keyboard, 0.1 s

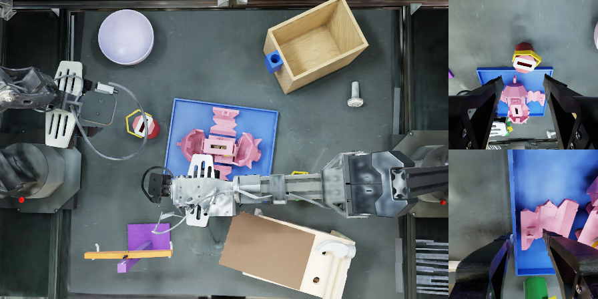R -47 816 -39, 18 98 -2, 11 0 99, 33. L -271 670 115, 26 96 -4, 15 0 99, 46. Camera 853, -3 100 7, 100 3 0

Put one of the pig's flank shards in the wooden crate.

L> x1
